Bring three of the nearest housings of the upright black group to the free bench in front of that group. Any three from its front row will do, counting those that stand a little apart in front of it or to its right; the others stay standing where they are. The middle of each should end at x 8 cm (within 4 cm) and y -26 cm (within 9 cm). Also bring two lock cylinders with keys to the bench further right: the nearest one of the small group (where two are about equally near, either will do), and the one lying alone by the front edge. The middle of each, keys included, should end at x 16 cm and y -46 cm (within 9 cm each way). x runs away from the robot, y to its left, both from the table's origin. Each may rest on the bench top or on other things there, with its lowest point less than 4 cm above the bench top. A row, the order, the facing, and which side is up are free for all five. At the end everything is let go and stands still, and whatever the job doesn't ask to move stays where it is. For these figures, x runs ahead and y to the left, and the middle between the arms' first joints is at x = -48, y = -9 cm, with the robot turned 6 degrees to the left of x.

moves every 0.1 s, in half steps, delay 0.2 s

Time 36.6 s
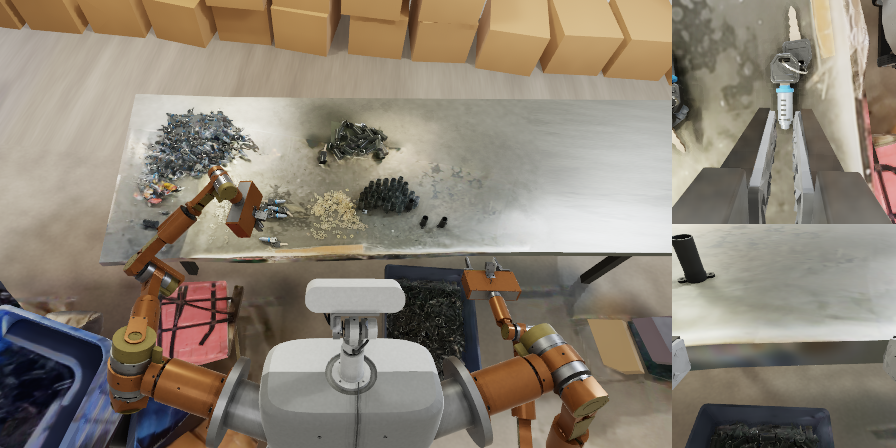C561 R628812393501538593600500499084e634798241 L445800410529596495485499401006e372768359

L500482500
L499494502
hold
hold
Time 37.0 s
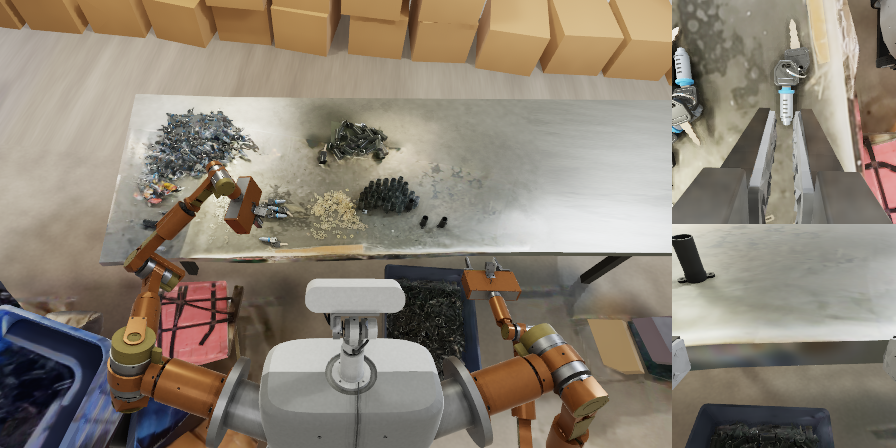C561 R628812393501538593600500499084e634798241 L445795410529596496485500401006e373766360

hold
L500510500
L500520500
L500522500
L500520500
L498518499
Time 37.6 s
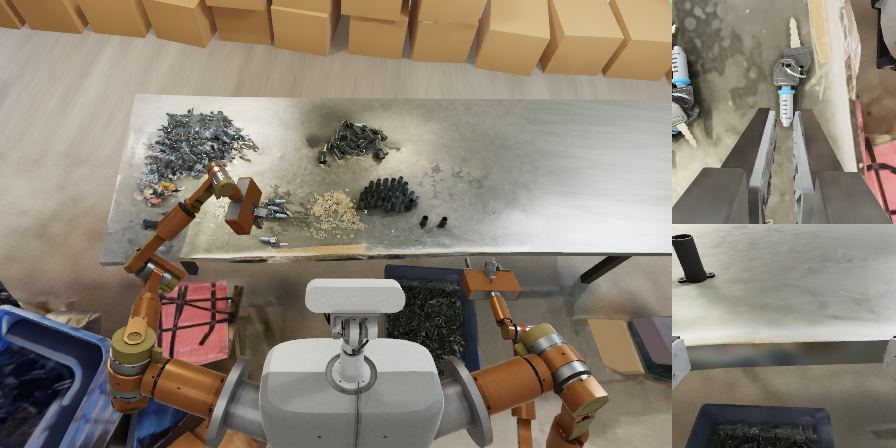C561 R628812393501538593600500499084e634798241 L445797410529596496486500401006e372766360

L498516499
L498516499
L498514501
L498512501
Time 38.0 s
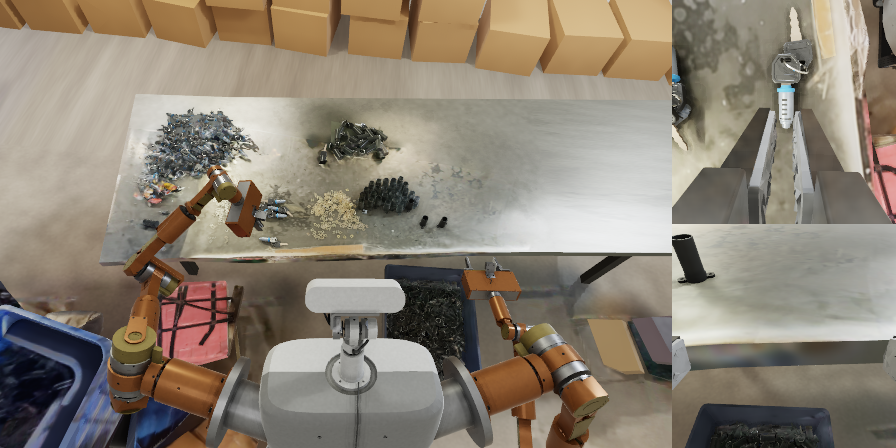C561 R628812393501538593600500499084e634798241 L445801410529596496486500401006e372768358

L498510499
L498510499
L498508501
L496506501
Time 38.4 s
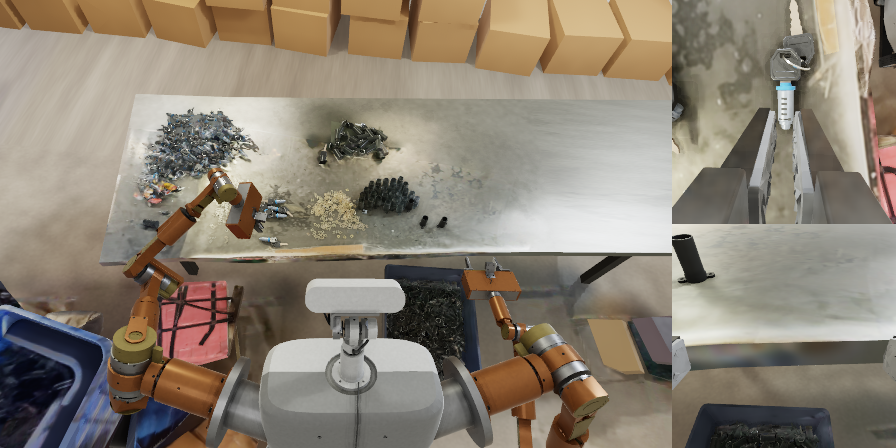C561 R628812393501538593600500499084e634798241 L444803410529596495486500401006e371769357

L496504501
L496504501
L496504501
L496504501
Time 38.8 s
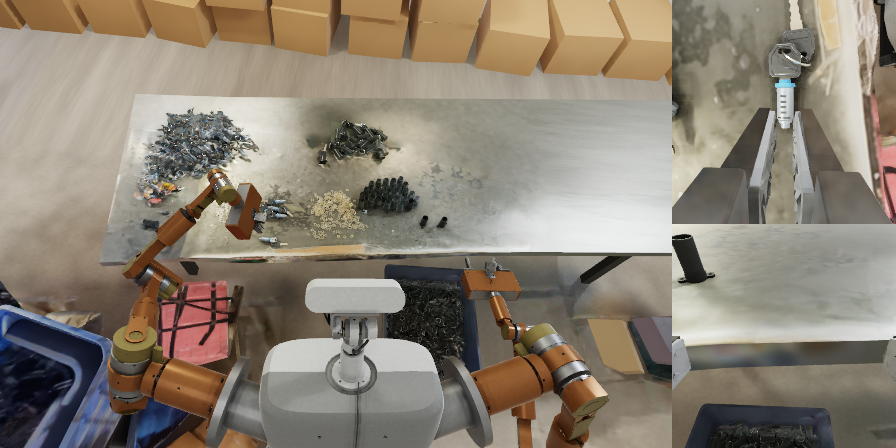C561 R628812393501538593600500499084e634798241 L444805410529596495485500401006e371769357

L496504501
L498504501
L498504501
L498504501
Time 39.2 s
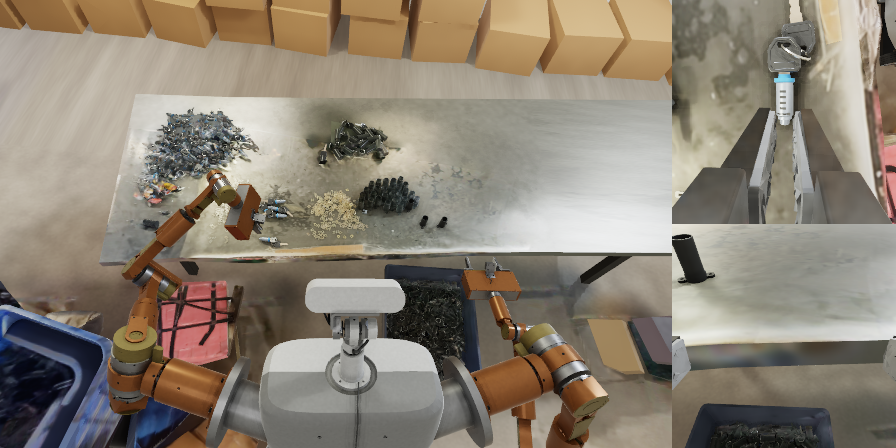C561 R628812393501538593600500499084e634798241 L443806410529596495485500401006e370769356

L496504501
L496504501
L498504501
L498504501
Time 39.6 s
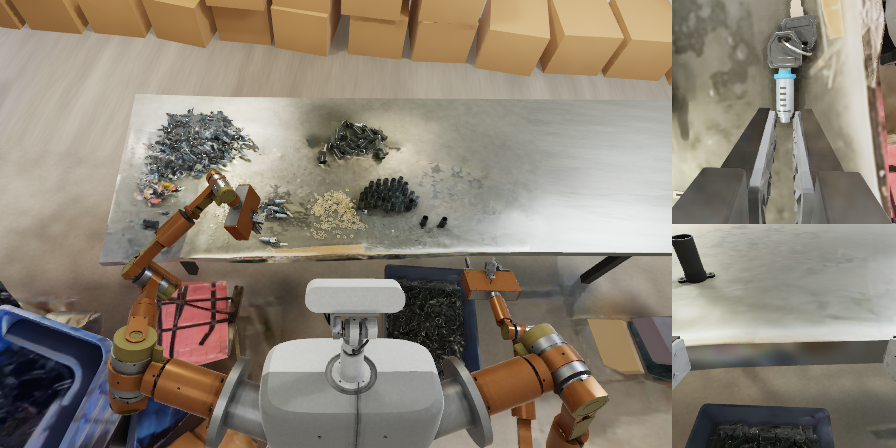C561 R628812393501538593600500499084e634798241 L442806410529596495485500401006e370770356

L496504501
hold
L500500500500500500527
L500498500500500500527
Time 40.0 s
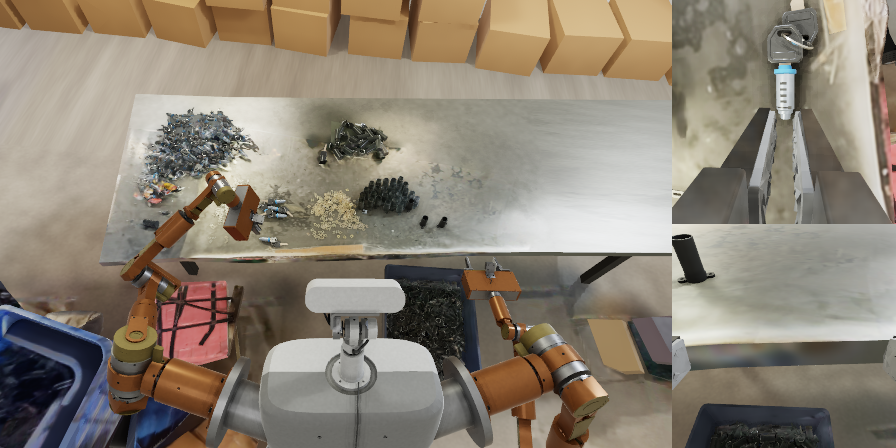C561 R628812393501538593600500499084e634798241 L442807410529596495485500401006e370770355

L500500500500500500508
hold
hold
hold
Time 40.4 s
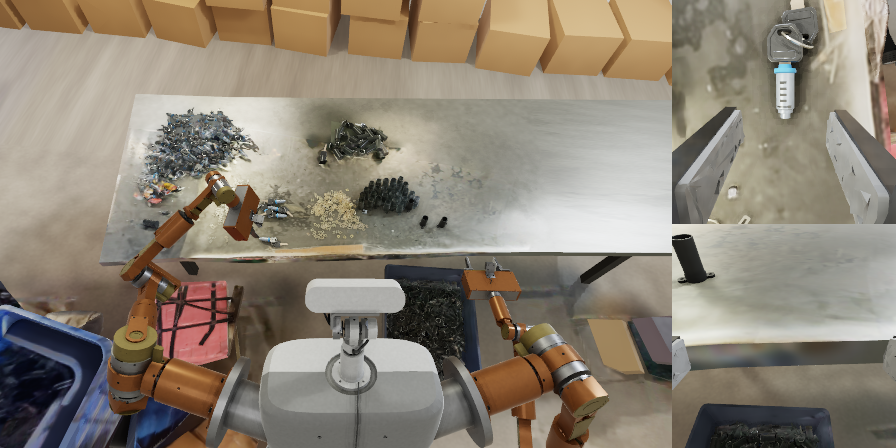C561 R628812393501538593600500499084e634798241 L442807410529596495485500401033e370770355

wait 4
L504510499
L507518498500502500500
L507522498
L507524498500502500500
L507524498
L507522498
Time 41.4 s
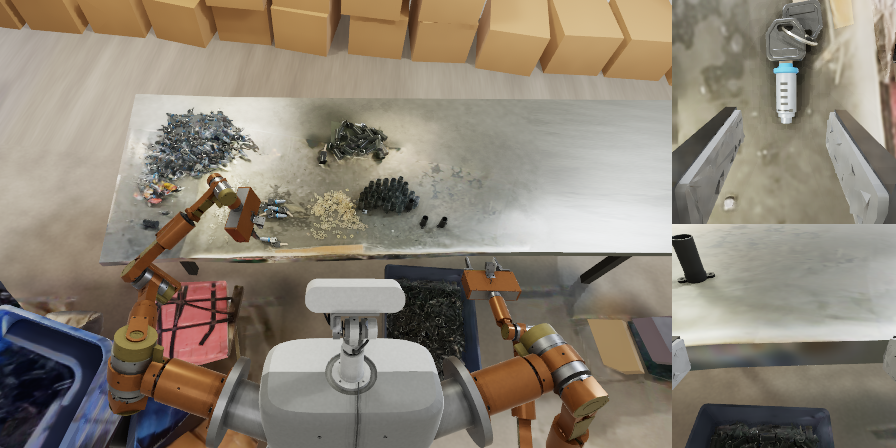C561 R628812393501538593600500499084e634798241 L442811410529596495485500401033e370771354

L507524498
L507524498
L505518497
L504512499
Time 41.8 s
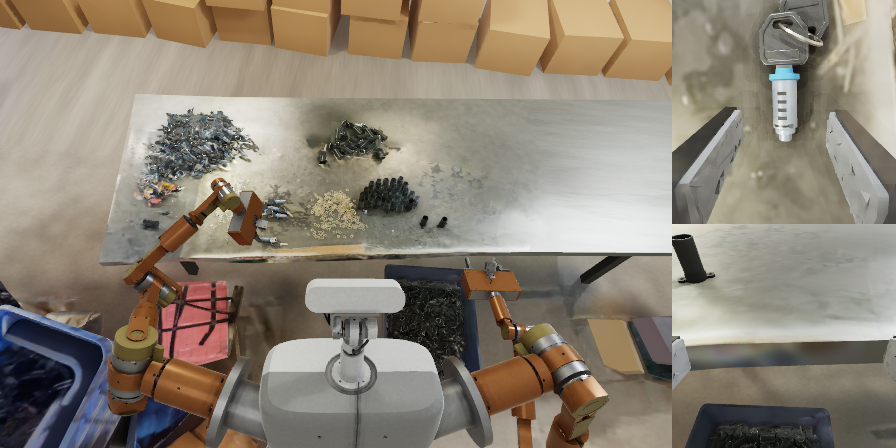C561 R628812393501538593600500499084e634798241 L444816410529596495484500401033e371773353

L502510499
L502506501
L502502501500502500475
L500500500500502500475
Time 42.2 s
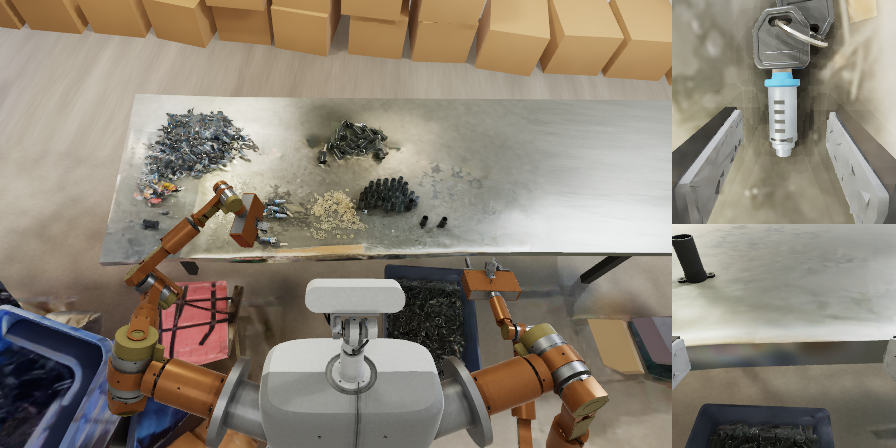C561 R628812393501538593600500499084e634798241 L444818410529596495484500401033e371774353

L500500500500500500494
hold
hold
hold
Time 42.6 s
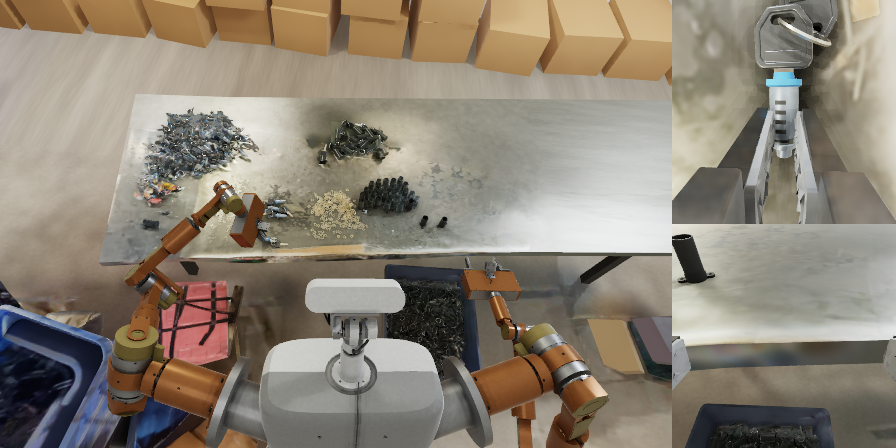C561 R628812393501538593600500499084e634798241 L444818410529596495484500401007e371774353

L500488500
L500476500
L500474500
L500474500
L500472500
L500472500
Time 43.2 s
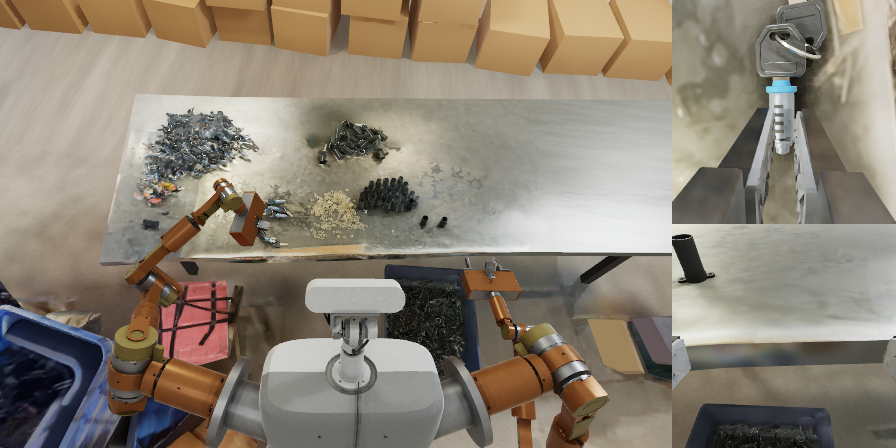C561 R628812393501538593600500499084e634798241 L445815409529596495483499401007e372773354

L502472501
L500474500
L499472502
L499474502
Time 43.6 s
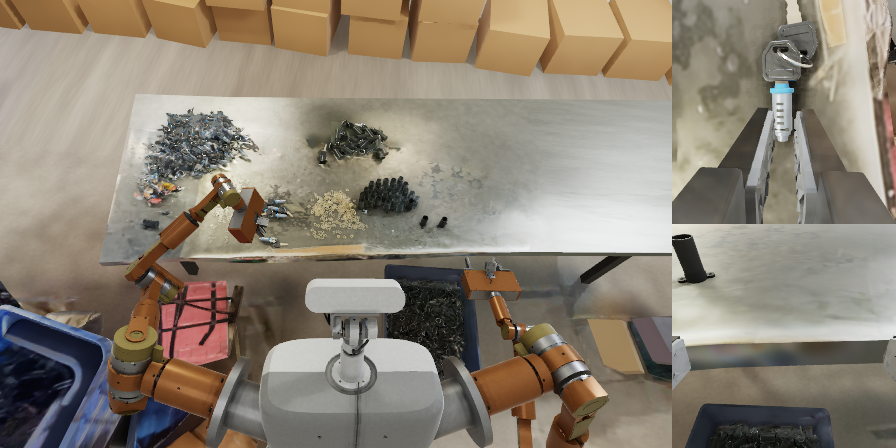C561 R628812393501538593600500499084e634798241 L445809409529596495483499401007e372771356

L502472501
L500470500
L500482500
L500482500
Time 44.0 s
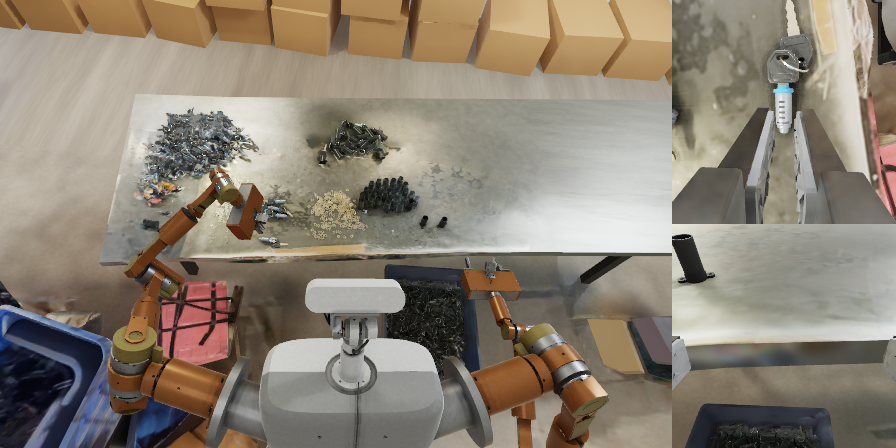C561 R628812393501538593600500499084e634798241 L445804410529596495483499401007e372769357

L500474500
L500472500
L500472500
L502482501
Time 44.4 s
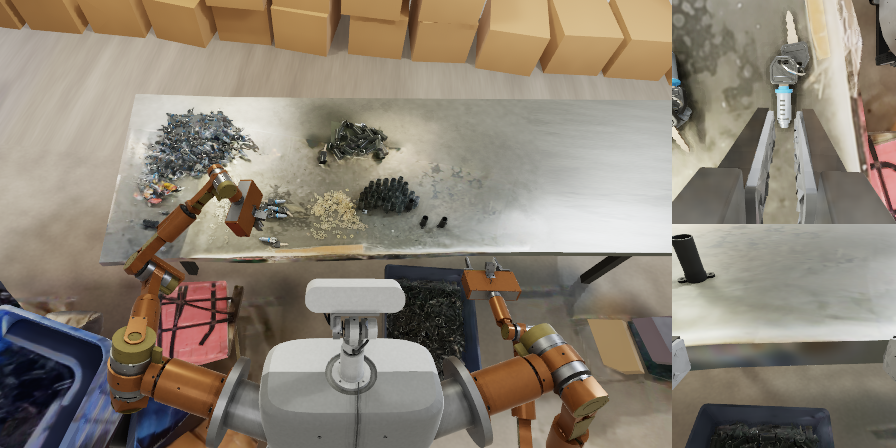C561 R628812393501538593600500499084e634798241 L445799410529596495483499401007e372767359

L501494502
hold
hold
hold
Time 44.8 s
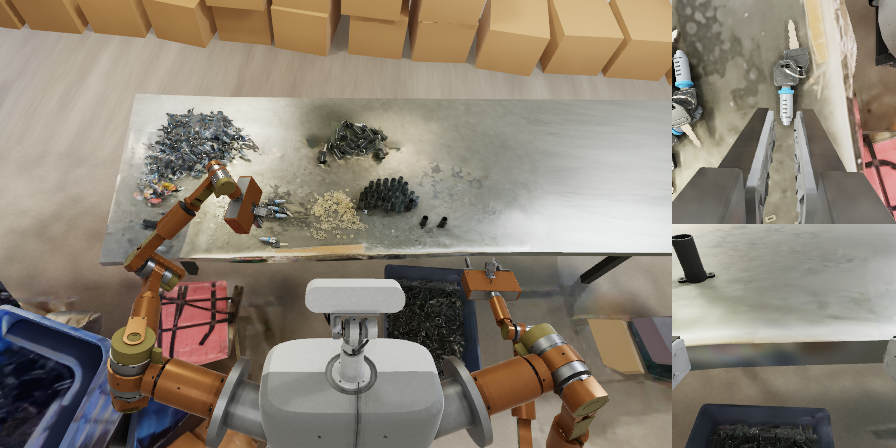C561 R628812393501538593600500499084e634798241 L445795410529596495483500401007e373765361

L501510498
L500520500
L498522499
L498520499
L498518499
L498518499
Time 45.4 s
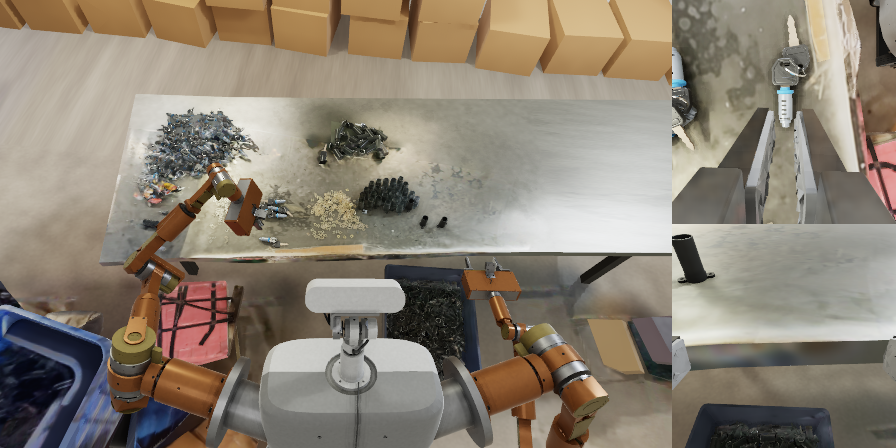C561 R628812393501538593600500499084e634798241 L445798410529596495484500401007e372767359

L498516501
L498514501
L498512499
L498510499
